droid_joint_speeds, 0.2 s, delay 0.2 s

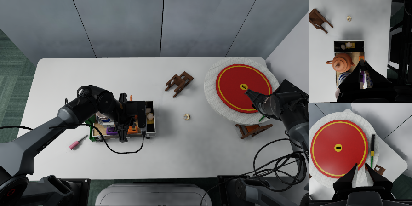R joints -6 74 -49 -19 49 47, 277 -392 186, 34 -25 -91, -68 -73 -5, 20. L joints -34 87 -60 -17 55 60, 223 80 178, 2 -32 -95, -100 -5 0, 10. Camera 2 12 837, 41 -2 -91, -1 -100 1

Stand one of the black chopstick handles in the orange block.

[-0.01, 0.00, 0.00, 0.00, 0.00, 0.01, 0.79, 0.00, 0.00, 0.00, 0.00, 0.00, 0.00, 1.00]
